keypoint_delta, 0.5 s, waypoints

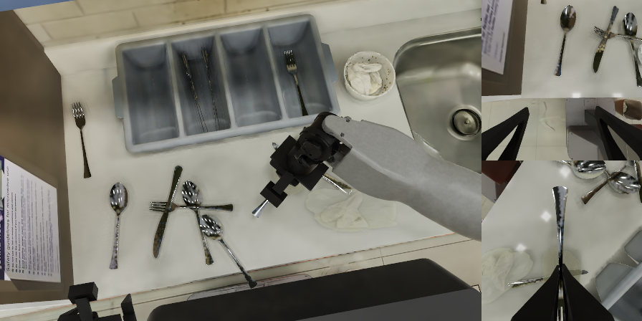R 98 872 224, -21 97 -11, -76 -9 64, 4. L -268 881 -34, -9 82 56, 99 -1 16, 89. Camera 991, 0 96 29, 100 0 0

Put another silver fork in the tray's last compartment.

R531471718515503523513502497
